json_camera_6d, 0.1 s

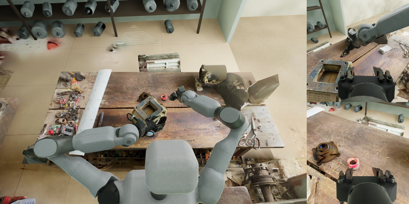R 151 -52 1440, -28 -8 96, 88 -42 22, 60. L 47 109 1065, 58 -19 79, 72 57 -39, 62. Camera 1285, -3 -54 -84
{"right": {"position": [0.151, -0.052, 1.440], "rotation": [-0.389, -0.902, -0.187, 0.877, -0.425, 0.223], "gripper": 0.060}, "left": {"position": [0.047, 0.109, 1.065], "rotation": [0.377, -0.798, -0.470, 0.725, 0.570, -0.387], "gripper": 0.062}}

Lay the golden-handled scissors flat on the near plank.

{"right": {"position": [0.185, -0.049, 1.396], "rotation": [-0.274, -0.943, -0.190, 0.939, -0.305, 0.158], "gripper": 0.060}, "left": {"position": [0.047, 0.109, 1.065], "rotation": [0.377, -0.798, -0.470, 0.725, 0.570, -0.387], "gripper": 0.062}}
